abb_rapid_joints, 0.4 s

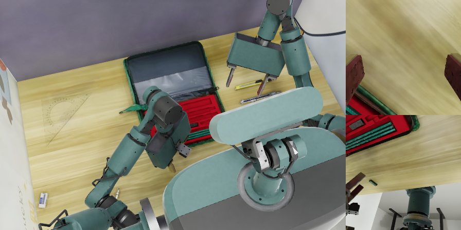R joints 155 -113 89 76 30 -143 -105, 376 -200 194, -32 38 -87, -53 -83 -18, 86. L joints -113 -113 147 -93 -25 121 68, 272 45 78, -29 -13 -95, -62 78 8, 57. Camera -129 213 1196, 43 -16 -89, -35 -94 0
T_ROB_R: MoveAbsJ [155.4,-112.9,89.3,75.6,30.2,-143.1,-105.4], vmax, fine, tool0;
T_ROB_R: g_MoveTo 86.0;
T_ROB_L: MoveAbsJ [-112.9,-113.3,146.9,-93.1,-24.9,121.3,67.9], vmax, fine, tool0;
T_ROB_L: g_MoveTo 56.5;

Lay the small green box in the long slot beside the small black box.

T_ROB_L: MoveAbsJ [-107.2,-107.0,147.1,-104.0,-36.0,129.5,86.8], vmax, fine, tool0;
T_ROB_L: g_MoveTo 55.8;
